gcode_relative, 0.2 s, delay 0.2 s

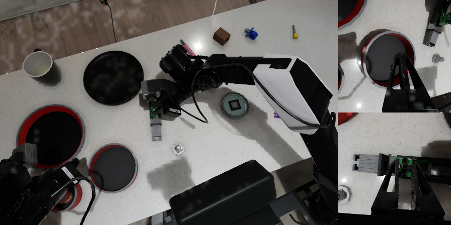R 413 -8 67, 11 62 -78, 95 -30 -11, 14. L 334 226 162, 52 -41 -75, -4 -89 46, 0. Camera 186 51 718, 29 -13 -95, -41 -91 0

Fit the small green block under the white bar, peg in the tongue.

T1 G91 G1 X0.7 Y-0.1 Z-1.2 A0.0 B0.0 C0.0 S0.0
